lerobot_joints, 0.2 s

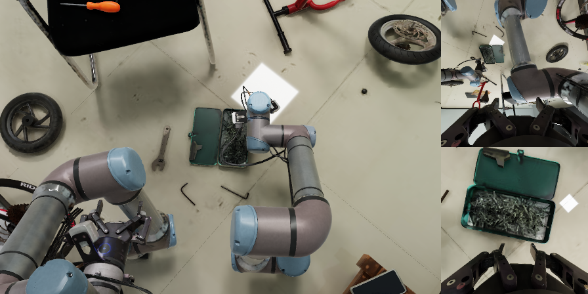R joints 92 -77 118 -131 -90 84, 485 -153 55, -1 -1 -100, 99 16 -1, 63. L joints -73 -114 62 15 -82 -165, 130 166 623, 80 10 -59, -5 99 11, 88. Camera 113 -105 1439, 20 6 -98, 8 -100 -4
{"right_j1.pos": 92.2, "right_j2.pos": -77.1, "right_j3.pos": 117.8, "right_j4.pos": -130.6, "right_j5.pos": -89.7, "right_j6.pos": 83.7, "right_grip.pos": 72, "left_j1.pos": -72.9, "left_j2.pos": -114.2, "left_j3.pos": 62.3, "left_j4.pos": 15.1, "left_j5.pos": -82.3, "left_j6.pos": -165.5, "left_grip.pos": 100}

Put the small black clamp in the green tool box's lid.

{"right_j1.pos": 82.3, "right_j2.pos": -78.2, "right_j3.pos": 121.2, "right_j4.pos": -133.5, "right_j5.pos": -89.5, "right_j6.pos": 102.6, "right_grip.pos": 72, "left_j1.pos": -72.9, "left_j2.pos": -114.2, "left_j3.pos": 62.3, "left_j4.pos": 15.1, "left_j5.pos": -82.3, "left_j6.pos": -165.5, "left_grip.pos": 100}
